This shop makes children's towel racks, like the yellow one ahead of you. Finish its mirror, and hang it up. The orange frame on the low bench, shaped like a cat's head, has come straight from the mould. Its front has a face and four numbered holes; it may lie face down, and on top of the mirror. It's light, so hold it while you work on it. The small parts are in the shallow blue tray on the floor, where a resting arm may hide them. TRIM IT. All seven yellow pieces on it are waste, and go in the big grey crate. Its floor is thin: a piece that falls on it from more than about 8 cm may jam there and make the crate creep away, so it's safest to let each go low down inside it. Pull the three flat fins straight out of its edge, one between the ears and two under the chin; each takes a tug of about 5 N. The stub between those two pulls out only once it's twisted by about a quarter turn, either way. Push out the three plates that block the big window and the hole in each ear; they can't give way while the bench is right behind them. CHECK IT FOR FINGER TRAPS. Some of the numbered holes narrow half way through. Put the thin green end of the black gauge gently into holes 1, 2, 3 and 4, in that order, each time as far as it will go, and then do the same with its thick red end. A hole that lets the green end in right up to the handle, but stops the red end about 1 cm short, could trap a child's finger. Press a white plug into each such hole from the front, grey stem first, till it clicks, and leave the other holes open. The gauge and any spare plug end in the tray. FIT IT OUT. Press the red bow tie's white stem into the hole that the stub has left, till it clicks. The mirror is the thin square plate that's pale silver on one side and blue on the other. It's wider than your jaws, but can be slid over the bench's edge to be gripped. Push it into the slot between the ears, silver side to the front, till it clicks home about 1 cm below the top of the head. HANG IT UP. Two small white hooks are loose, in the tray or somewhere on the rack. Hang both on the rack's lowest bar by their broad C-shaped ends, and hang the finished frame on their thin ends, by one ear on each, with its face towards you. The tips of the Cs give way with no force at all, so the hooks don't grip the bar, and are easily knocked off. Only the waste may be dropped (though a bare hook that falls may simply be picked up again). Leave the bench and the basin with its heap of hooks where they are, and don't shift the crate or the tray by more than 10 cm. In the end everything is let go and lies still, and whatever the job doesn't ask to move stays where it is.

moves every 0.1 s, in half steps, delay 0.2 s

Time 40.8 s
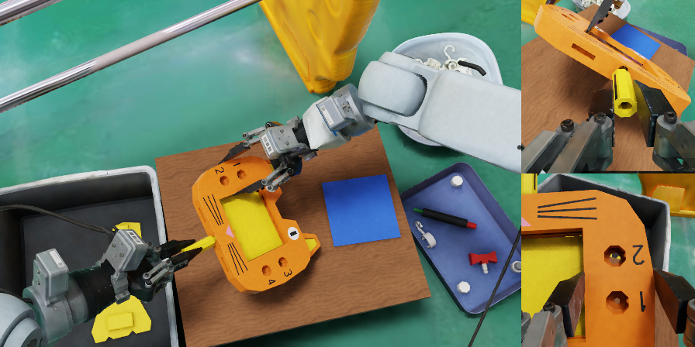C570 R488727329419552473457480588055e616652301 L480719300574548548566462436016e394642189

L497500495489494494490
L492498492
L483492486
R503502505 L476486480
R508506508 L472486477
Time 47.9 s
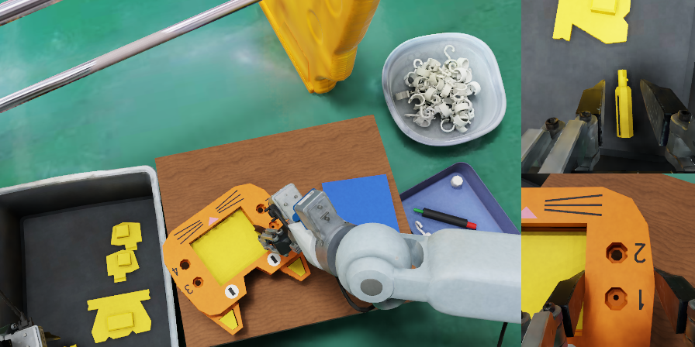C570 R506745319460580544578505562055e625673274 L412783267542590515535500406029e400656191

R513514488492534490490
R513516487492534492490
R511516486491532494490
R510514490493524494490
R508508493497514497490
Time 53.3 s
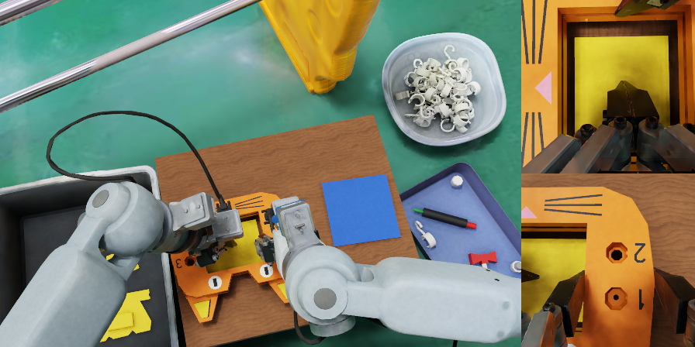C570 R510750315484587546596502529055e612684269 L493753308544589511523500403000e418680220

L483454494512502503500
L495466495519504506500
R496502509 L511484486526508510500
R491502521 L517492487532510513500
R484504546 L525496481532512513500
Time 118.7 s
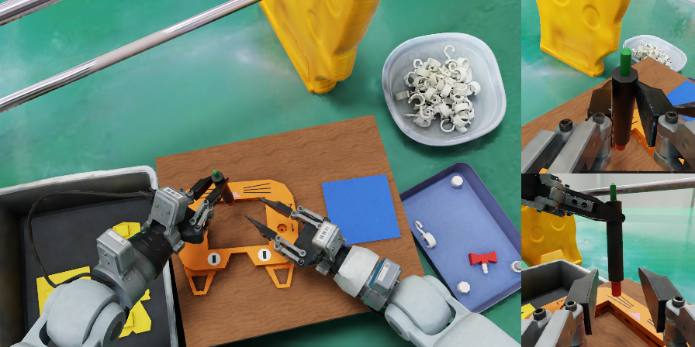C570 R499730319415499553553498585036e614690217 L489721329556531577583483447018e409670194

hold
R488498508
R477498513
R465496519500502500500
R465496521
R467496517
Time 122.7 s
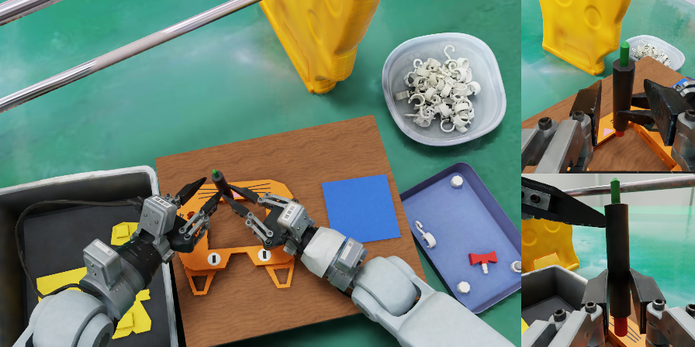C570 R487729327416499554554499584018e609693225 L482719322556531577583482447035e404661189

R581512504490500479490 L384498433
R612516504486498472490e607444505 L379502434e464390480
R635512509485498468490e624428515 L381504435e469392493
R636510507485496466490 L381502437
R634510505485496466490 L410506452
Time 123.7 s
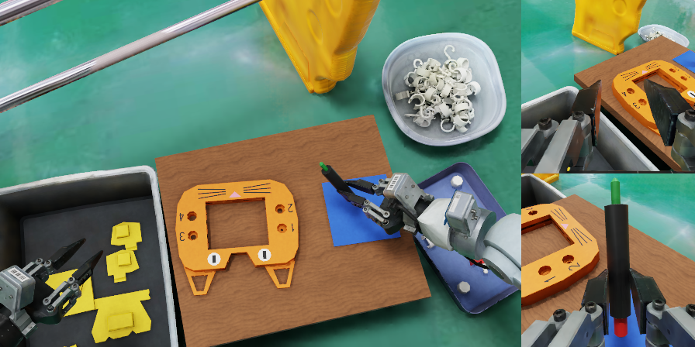C570 R543737331427552545549495587018e647663232 L441717299556532577583483447035e390622186

R640520506483496466490 Le505508487
R640520506481496465490 Le506510483
R634534507481496465490
R625546507483496466490
R604580502481496467490
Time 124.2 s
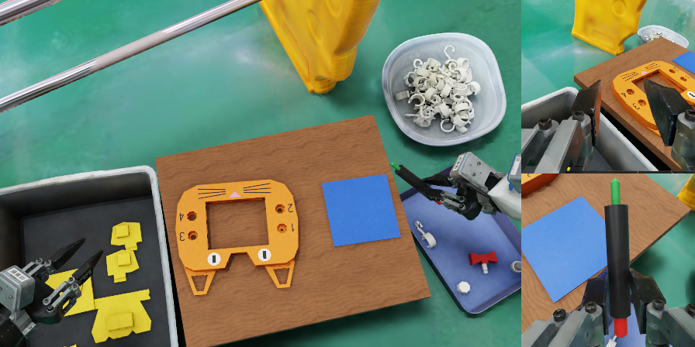C570 R577742333445577532545495589018e658644241 L441716299556531577583483447035e390623185

R586606501481496467490
R568622499480498469490
R566624500481496467490 Le505510485
R559620501482496469490e455562554 Le508512483
R553616499483498474490e453556555
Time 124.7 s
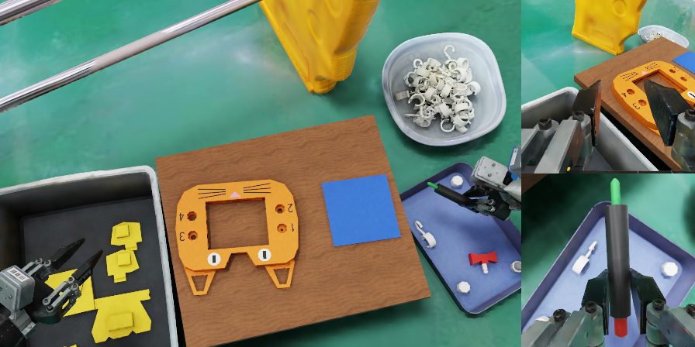C570 R599768332470594515539498592018e653652249 L441717299556532576583483446035e390623184

R539598498488500481490
R523584499494500490490
R513558499
R511542496 Le505510487
R508524500 Le508512483
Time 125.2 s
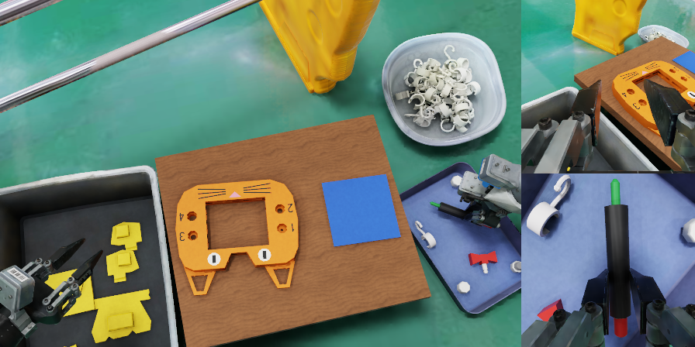C570 R606791332482598507537500593018e644664257 L441716299556531577583483447035e391625182

R504516499
R502508500
hold
R500500500500500498515
R502500498498500498515
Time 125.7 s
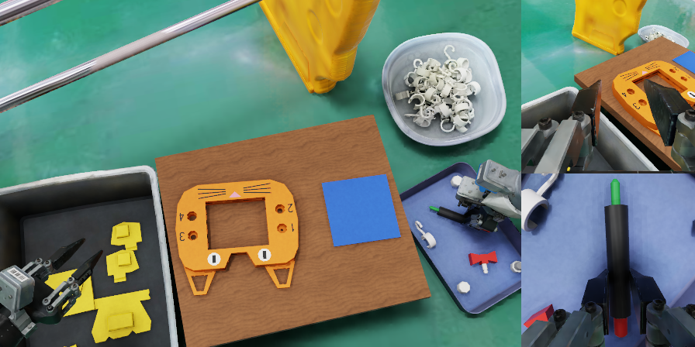C570 R606794333483598507538500593018e641666258 L441716299556531577583483447035e392626181

R500502498498500500513
hold
R501502496
hold
hold
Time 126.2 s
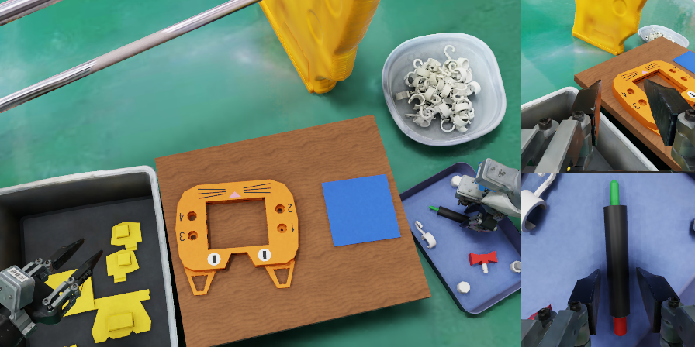C570 R607794333483598507538500592032e642666258 L441716299556531577583483447035e392626181

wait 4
R503492497
R505480497
R507464479502498502500
R506452462505494507500
R506460417507488516500
R501470384507484522500
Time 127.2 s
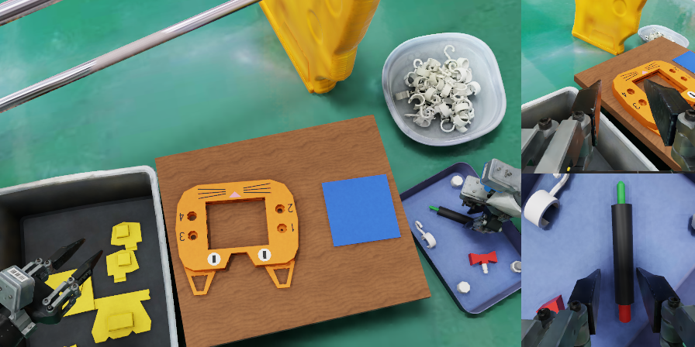C570 R608788329481598507536500593032e647659254 L441716299556531577583483447035e392626181

R504482360505482524500
R502482359505482524500
R503488394502488517500
R504494425500492510500
R500496471501498504500
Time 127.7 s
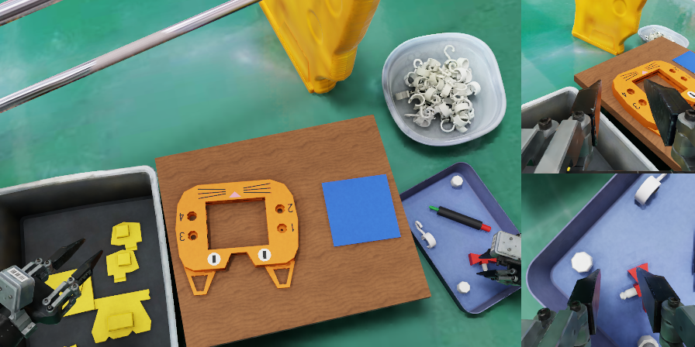C570 R608782300461591509523500597032e658643243 L441716299556531577583483447035e392626181

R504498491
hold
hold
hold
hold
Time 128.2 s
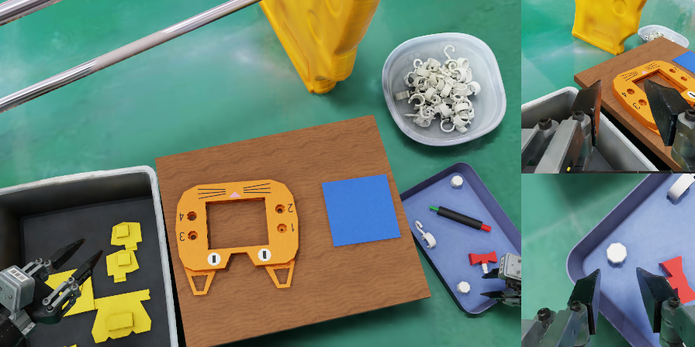C570 R608781297459591509522500598032e659640242 L441716299556531577583483447035e392626181

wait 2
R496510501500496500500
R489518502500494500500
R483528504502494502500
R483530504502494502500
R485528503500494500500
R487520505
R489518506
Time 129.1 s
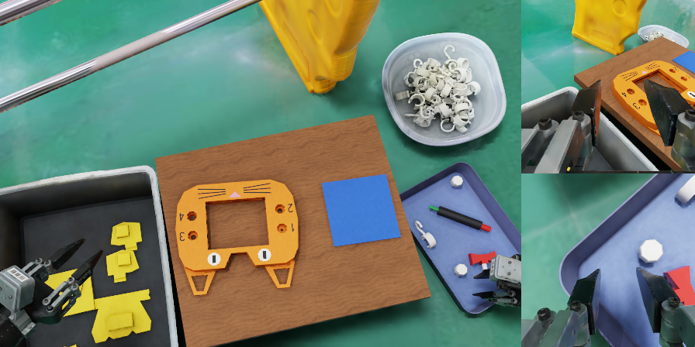C570 R604787297458590507517500599032e657646241 L441716299556531577583483447035e392626181

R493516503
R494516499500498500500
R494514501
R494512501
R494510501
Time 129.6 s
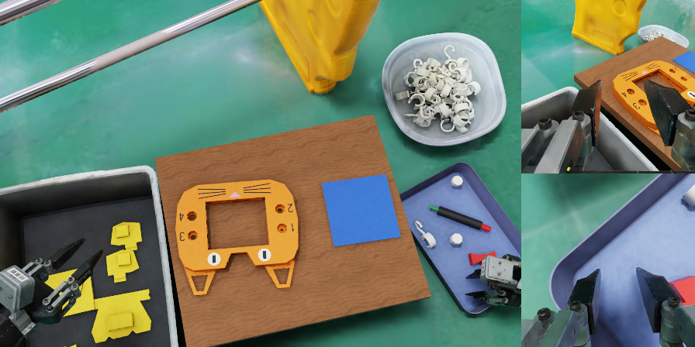C570 R603791298458591507516500599032e655650241 L441716299556531577583483447035e392626181

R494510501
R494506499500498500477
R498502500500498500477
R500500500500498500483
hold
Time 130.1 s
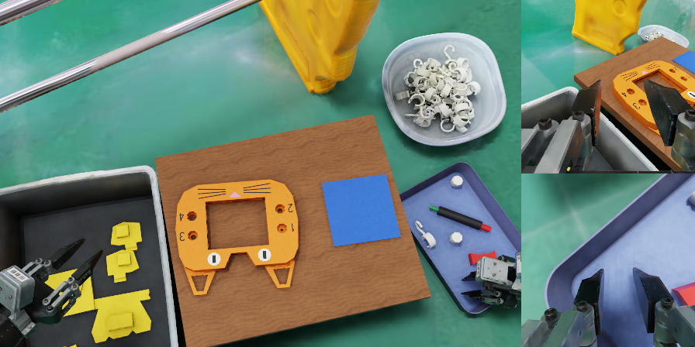C570 R602792298458590507516500599012e654652241 L441716299556531577583483447035e392626181

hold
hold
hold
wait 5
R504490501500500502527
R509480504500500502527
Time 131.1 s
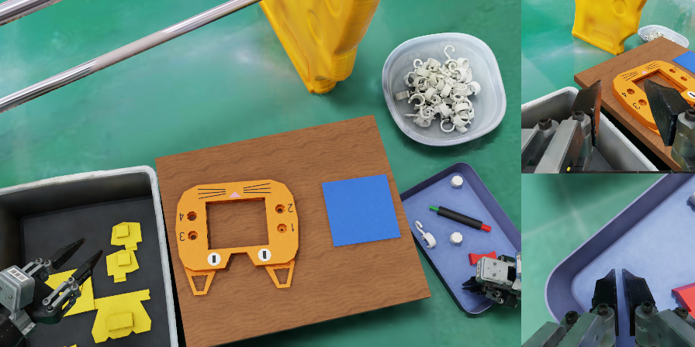C570 R602792298458590507515500599007e654652242 L441716299556531577583483447035e392626181

R521466533501500506520
R524458560501498513506
R529462601504498517500
R528470625506498520500
R522484605505500515500
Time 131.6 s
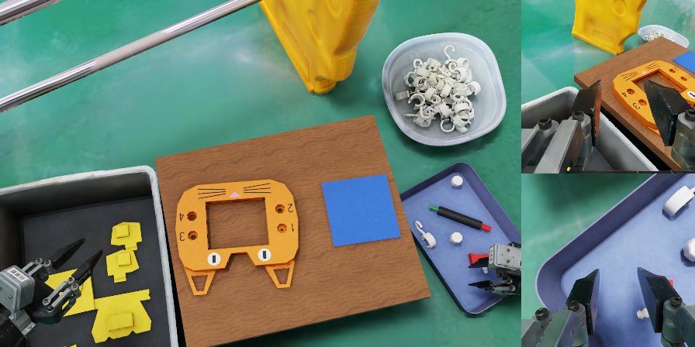C570 R605784307449586505512501599034e654652245 L441716299556531577583483447035e392626181

R520490576504502509500
R513496534
R505498515
hold
hold
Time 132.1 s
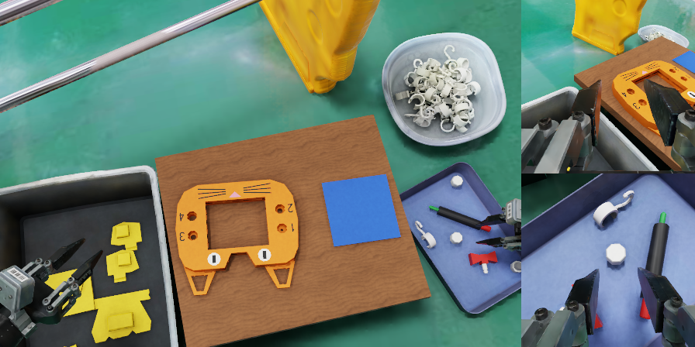C570 R608782322443582506511500599034e649659251 L441716299556531577583483447035e392626181

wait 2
R492508500
R485516501500498500500
R479526502500496500500
R479528504
R483526502500498500500
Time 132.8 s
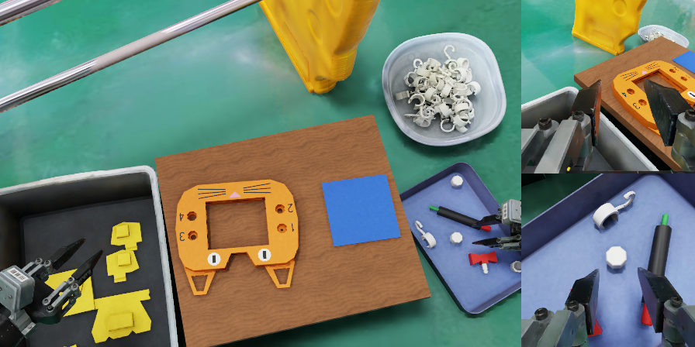C570 R606785322442582506510500600034e647661252 L441716299556531577583483447035e392626181

R489518502
R491514502
R492514500
R492514500
R494514501500498500500
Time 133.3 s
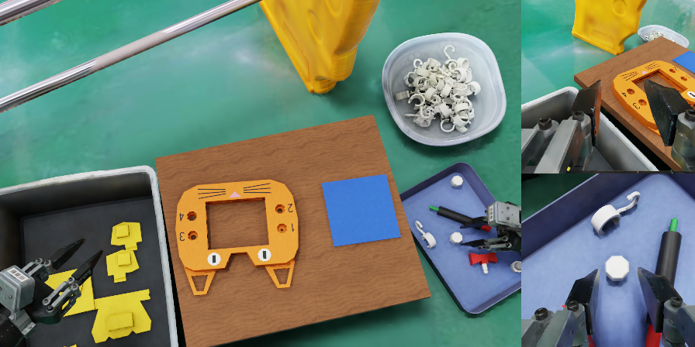C570 R602789322442581505509500600034e643665254 L441716299556531577583483447035e392626181

R495510503
R496508501
R496508499
R498506500500500500474
R500504500500500500474
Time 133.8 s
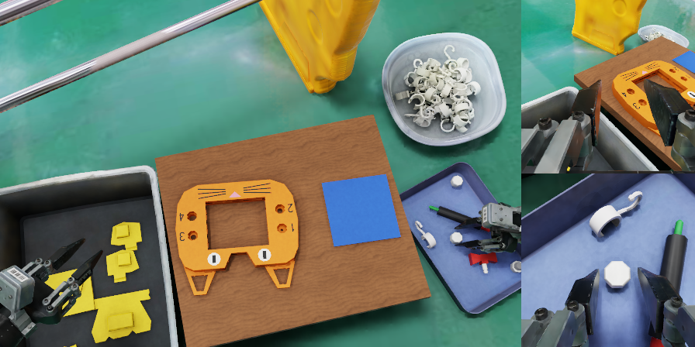C570 R601792323442581505508500600034e642667254 L441716299556531577583483447035e392626181

R502502500500500498482
R500502500500500498488
R500500500500500500488
R502502498498500500488
hold
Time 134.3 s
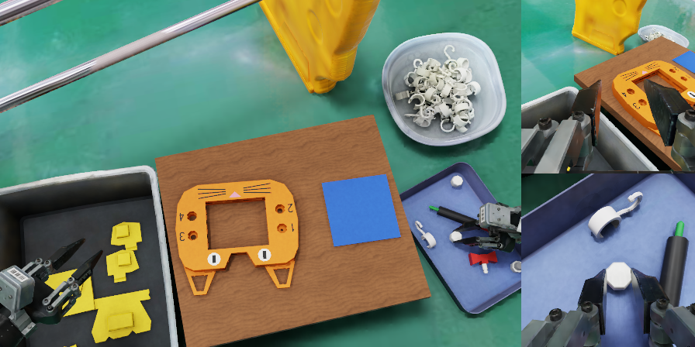C570 R600792323442581505508500600021e641668255 L441716299556531577583483447035e392626181

hold
hold
hold
R500492498
R500482498
R500454500502500500490
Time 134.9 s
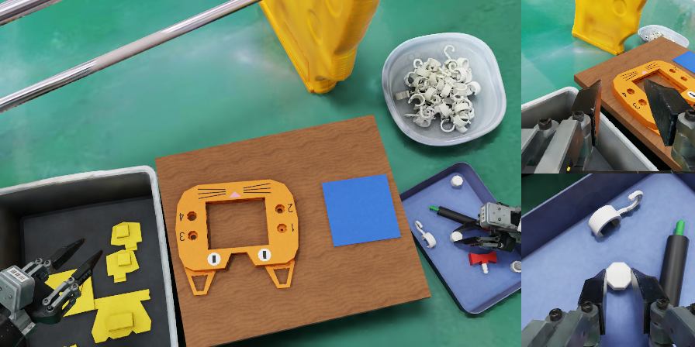C570 R600792323442582504508501600021e643666254 L441716299556531577583483447035e392626181

R500434502504502499490
R494406509511506496490
R484388509515508495490
R475372509519510496490
R472366508520512494490
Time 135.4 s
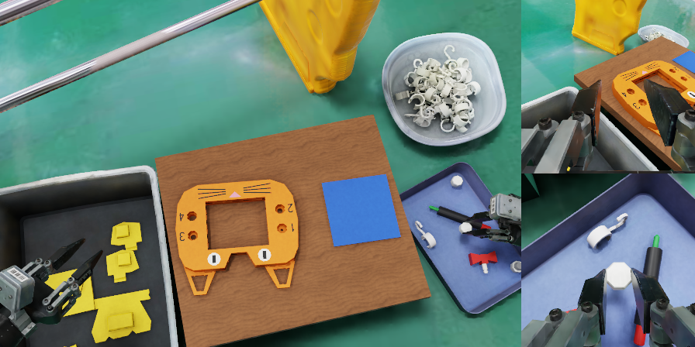C570 R601774325446583513514494599021e652650250 L441716299556531577583483447035e392626181

R469368503520512492490
R465370502520510494490
R434408492513504499490
R410442488506500501490
R376474485500498510490
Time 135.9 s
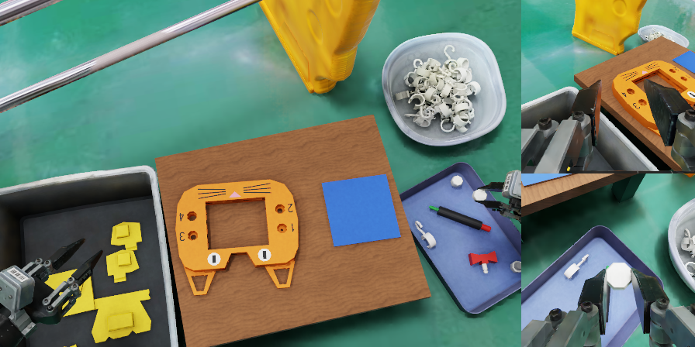C570 R595743331454582534525475593021e662623249 L441716299556531577583483447035e392626181

R362488496499496514490
R351496498499496516490
R356494503499496514490
R356494501495494511490
R357496499492492508490
